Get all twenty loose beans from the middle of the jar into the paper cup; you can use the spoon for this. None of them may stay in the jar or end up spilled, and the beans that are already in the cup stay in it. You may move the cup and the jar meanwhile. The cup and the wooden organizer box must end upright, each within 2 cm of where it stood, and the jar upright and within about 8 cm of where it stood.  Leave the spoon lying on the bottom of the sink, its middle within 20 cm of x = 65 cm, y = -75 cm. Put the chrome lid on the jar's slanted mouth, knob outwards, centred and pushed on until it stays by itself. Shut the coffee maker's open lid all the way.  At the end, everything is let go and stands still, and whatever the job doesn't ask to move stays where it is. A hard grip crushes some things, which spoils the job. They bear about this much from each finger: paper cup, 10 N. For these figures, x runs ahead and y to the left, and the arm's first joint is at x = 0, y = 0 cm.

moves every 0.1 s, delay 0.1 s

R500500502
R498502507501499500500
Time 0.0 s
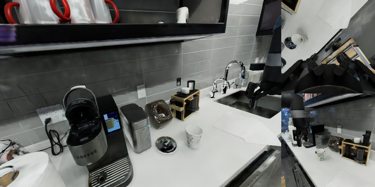C520 R614563334501600499593499464085

R497504515503497500500
R494506523505496500500
R492508529506494500500
R488510535507493500500
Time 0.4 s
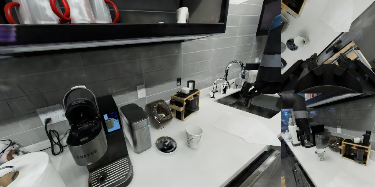C520 R611565344501600506595501469085

R486513540508492501500
R482515545510491501500
R479516548511490501500
R475517550512489500500
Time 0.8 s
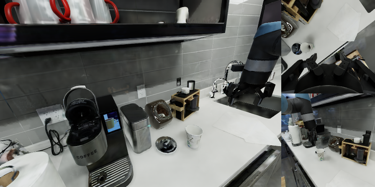C520 R606568358499598518598505478085

R472519550512489501500
R468521549512488501500
R464522547513487501500
R461522544514487500500
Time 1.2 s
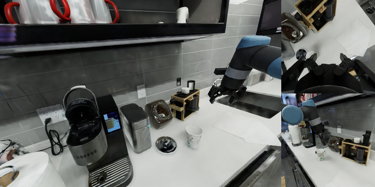C520 R593575379493593536600509496085

R459522541515487500500
R457522537515487501500
R455523532514486501500
R454523527514487501500
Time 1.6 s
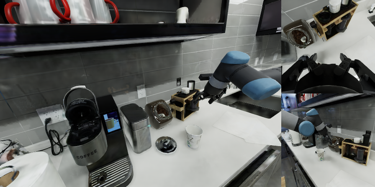C520 R579581392486585550599509512085

R454523521514487501500
R455522516515488501500
R457522510514488501500
R459521506513489501500
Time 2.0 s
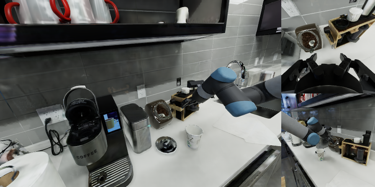C520 R560589399474572564595506531085

R461519502512489501500
R464518498512490501500
R467517495511491501500
R471516492510492501500
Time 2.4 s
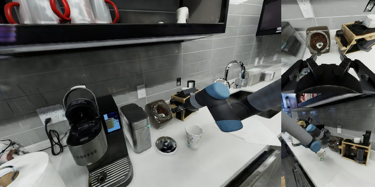C520 R548594399465561571590502543085

R475514491508493500500
R479512491507494500500
R484510492505495500500
R488508493504496501500
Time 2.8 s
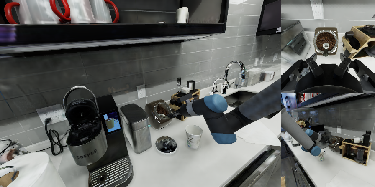C520 R540597397459554574587499549085

R493507494502497500500
R497505496
R499504498
R500503498
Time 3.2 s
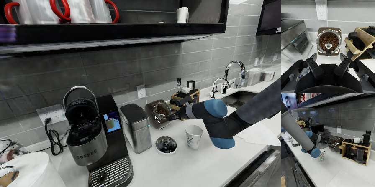C520 R539597396458553574586498551085

R500503498
R500503498
R500502499
hold
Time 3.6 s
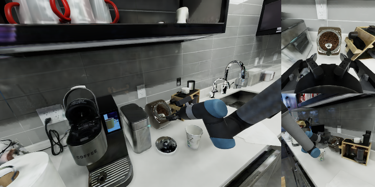C520 R539598395458553574586498551085

R496508507
R490520520
R488525525
R493516517
R498505506
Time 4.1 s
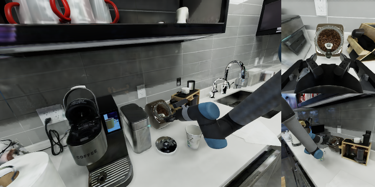C520 R536605402458553573586498551085

hold
hold
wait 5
R500500500500500500460
R500500500500500500460
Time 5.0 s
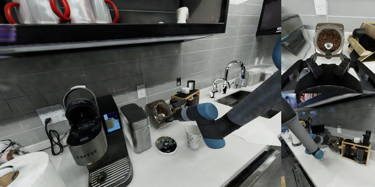C520 R536605402458553573586498551075

R500500500500500500460
R500500500500500500460
R500500500500500500460
R500500500500500500460
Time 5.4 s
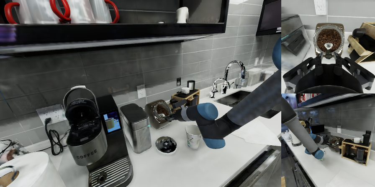C520 R536605402458553573586498551026

R500500500500500500473
R500500500500500500474
R500500500500500500474
hold
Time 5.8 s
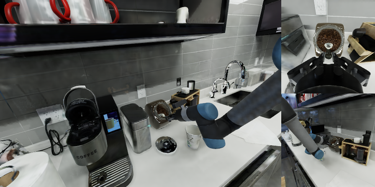C520 R536605402458553573586498551026

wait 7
R499493500494504498490
R499485500488507496490
R498480500484509494490
R498479500484508494490
R499481502484507494490
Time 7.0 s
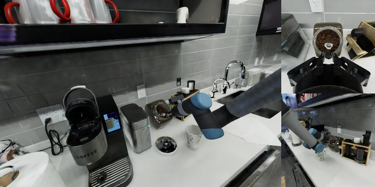C520 R535600402469568566590500543026

R500482505483506494490
R501484507483505494490
R501484508483505494490
R502484507484505494490
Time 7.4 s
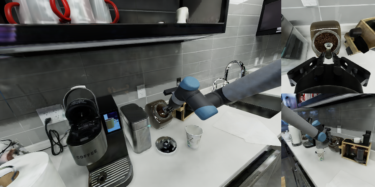C520 R535594405481585549594501535026

R502485508484504494490
R502492507487503495490
R501497507490502497490
R500506505493501498490
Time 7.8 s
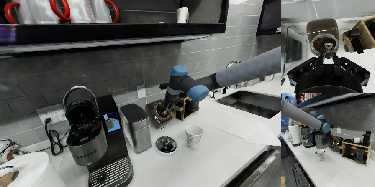C520 R536592407487592537595500532026

R499508504494500499490
R499507503497500499490
R499503503
R498501506501500500490
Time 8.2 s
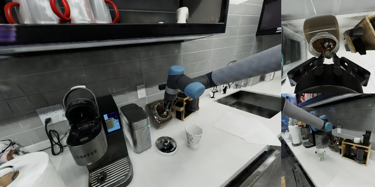C520 R535594408489594533595501531026

R495502508503500501490
R494502510504500501490
R494502510504500501490
R494503509504500501490
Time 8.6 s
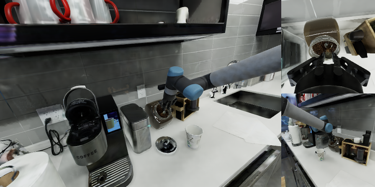C520 R533594412487592537595500531026

R493503508505500502490
R491503506507500502490
R491504505508500503490
R493507505511500503490
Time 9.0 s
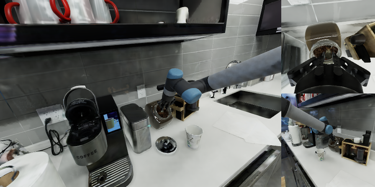C520 R531595415485588544595501531026

R496509506514500504490
R498507504510500503490
R499503501504499501490
R500496498503499501490
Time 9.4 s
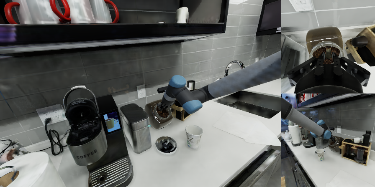C520 R530597416481581555595501531026

R501491496507500502490
R504484488507499502490
R507481481505498501490
R510478473501496500490
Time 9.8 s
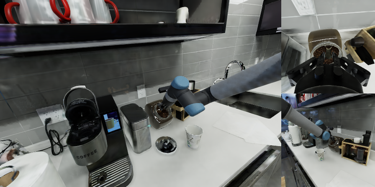C520 R531593413479577560595500533026

R512477469500495500490
R513476467499494500490
R514477467499494500490
R514477467499495500490
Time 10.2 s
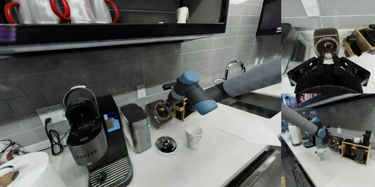C520 R536585402475578558592500539026

R514477467499495500490
R514477466499495500490
R514477467499494500490
R509485478499496500490
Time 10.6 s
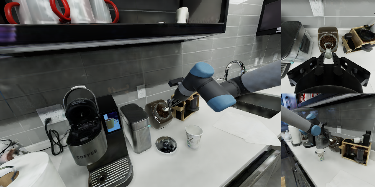C520 R541576389472579555589501545026

R504493490
hold
hold
R507499493499500499490
R523500475495500497490
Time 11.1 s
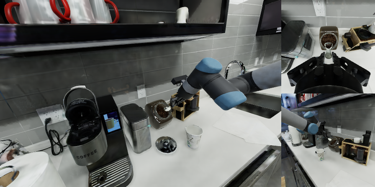C520 R542576388471579554589501546026

R542502452490500494490
R555506432486500492490
R557510424485500492490
R549511429486500494490
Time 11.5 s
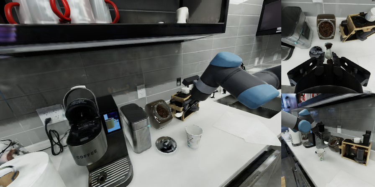C520 R562578364480590540589500546026

R533510450490500496490
R515505476496499499490
R504502494
hold
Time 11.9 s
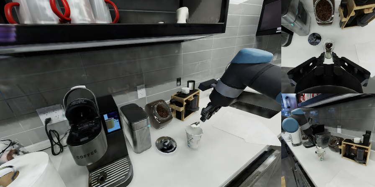C520 R568580355481592534589501546026

hold
hold
R498501504493500496490
R496503508487500493490
R494504512482500491490
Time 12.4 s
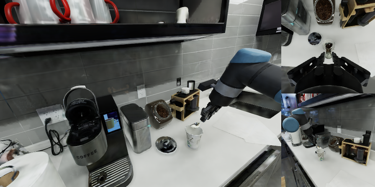C520 R568580356485595527589500546026

R494504512482500492490
R493504512482500492490
R493504512483500492490
R493505511484500492490
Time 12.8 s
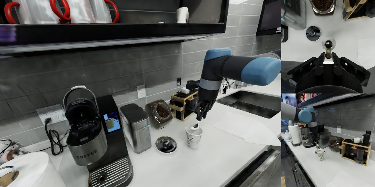C520 R565582360497600502589501546026

R494506511485500492490
R494507511485500492490
R494507512486500493490
R494507512486500493490
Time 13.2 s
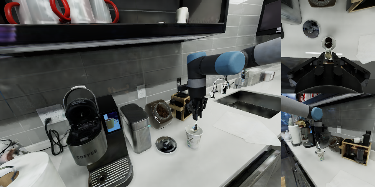C520 R563584364507598484589501546026

R494507511486500493490
R494507511486500493490
R494506511486500493490
R494506511486500493490
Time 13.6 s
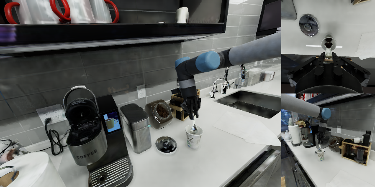C520 R561586368514594469589501545026

R494506511486500493490
R494507512486500494490
R494506512486499493490
R493506512486499493490
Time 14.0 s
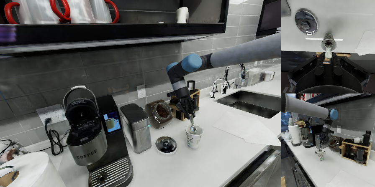C520 R559588372522585453589502545026

R493506511486500493490
R494507511485500493490
R494507511485500493490
R496505508491500496490
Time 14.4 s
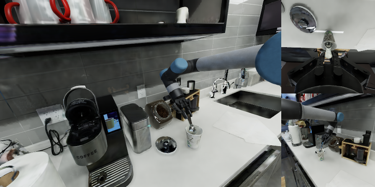C520 R557590377530571437589502545026

R497503504497500498490
R502496494507500503490
R504491489513500506490
R507487485518500509490
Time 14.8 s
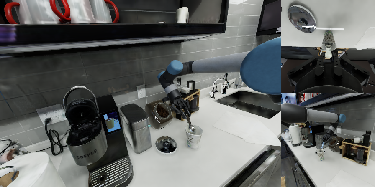C520 R558589375529576441589501545026

R506486486519500509490
R507485486519500509490
R507485486519500509490
R507485486518500509490
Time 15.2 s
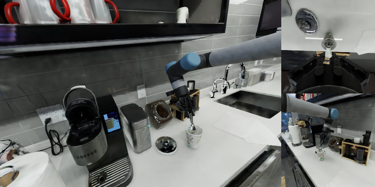C520 R561584369518591464589501545026

R507485486519500509490
R506485486519500509490
R507486485519500509490
R507485485518500509490
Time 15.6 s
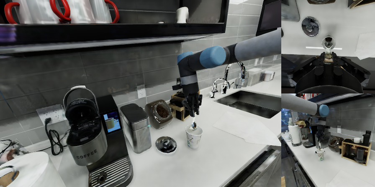C520 R563579364506599486589501546026

R507485486518500509490
R506485486518500509490
R506485486519500509490
R505491491512500506490
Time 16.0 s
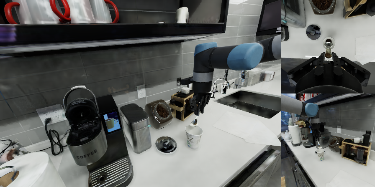C520 R565574359495600509589501546026

R502496496505499503490
hold
hold
hold
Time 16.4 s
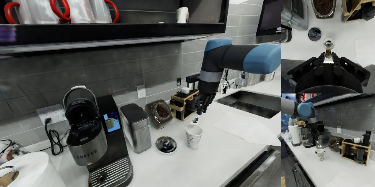C520 R566574359493599510589501546026

hold
R498500504501500500490
R493502512504500502490
R485504523509500503490
R478506533513500505490
R472507539515500506490
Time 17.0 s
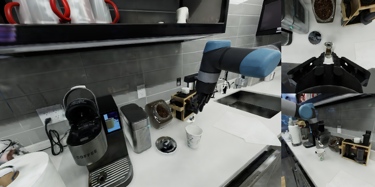C520 R561574366490597520589500546026

R470507541516500508490
R468506540517500508490
R469504536517500509490
R470502530516500508490
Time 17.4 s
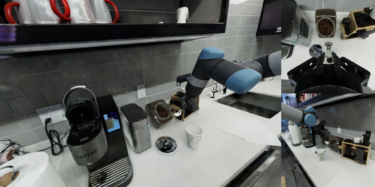C520 R549576382478588542589500546026

R475501523514500507490
R480501516511500505490
R488502509507500504490
R494502503503500502490
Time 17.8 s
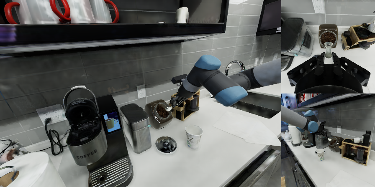C520 R542575388473580553589500546026

R499503500
R500502499
R500502499
R499502499
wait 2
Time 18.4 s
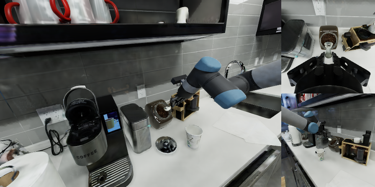C520 R542576388472580553589500546026

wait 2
R497504504498498499490
R495508508496497498490
R493510511495496497490
R496506507497498498490
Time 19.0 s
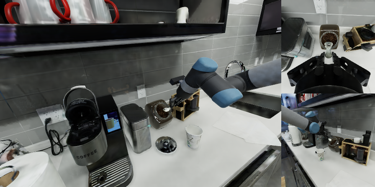C520 R540578390473583549587500549026

R495506507497498498490
R494507508497497498490
R492510512496496497490
R495506508497497498490
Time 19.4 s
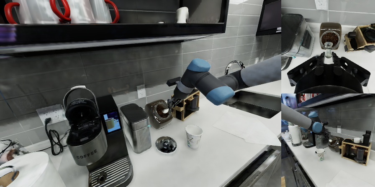C520 R538581393474585545585499552026

R495506508497498498490
R495506508496498498490
R493509512495497498490
R495505508497497499490
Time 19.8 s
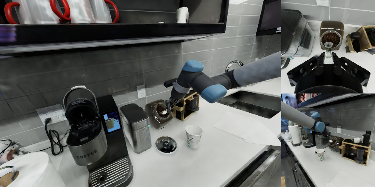C520 R536584396475588540584499554026

R495506508497497499490
R495507508497497498490
R493509512495497497490
R495506508497498498490
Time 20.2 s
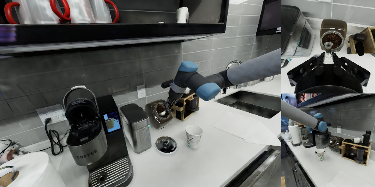C520 R534587399476590535582500557026

R495505508497498498490
R494507508497497498490
R492509511496496498490
R495507507497497499490
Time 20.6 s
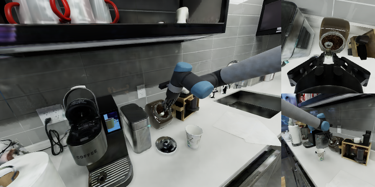C520 R532589402477592531580500560026

R496507506497498498490
R496509506496499497490
R495511507495499497490
R496511506496499497490
